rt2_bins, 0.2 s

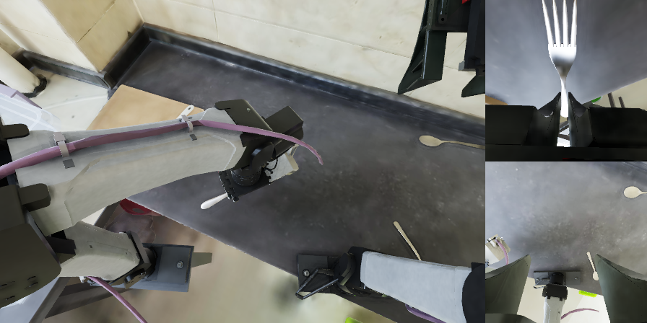R 270 -274 299, 45 0 -89, -2 -100 -1, 87. L 163 31 56, -1 2 -100, -89 -45 0, 8. Camera 35 -19 548, 39 6 -92, 6 -100 -4

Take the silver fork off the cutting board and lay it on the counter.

0 128 128 128 128 128 128 0 118 117 120 129 129 116 255
